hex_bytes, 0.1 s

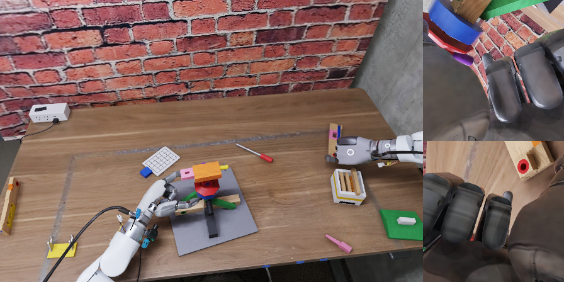R 457 821 626, 19 72 66, 95 2 -30, 62, tips -66 -130 232, -63 -203 233, -26 -147 133, -5 -150 127, 11 -158 120. L -53 748 446, 95 26 16, -16 1 99, 73, tips -84 127 218, -83 214 217, -34 149 119, -14 153 120, 4 157 115. Camera 873, 0 76 65, 100 0 0

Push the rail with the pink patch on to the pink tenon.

7F080C8267E981D7FB4F2800800800800800800800800800800800800800800800800800800800800800313800800800800800800800800800800800800800800800
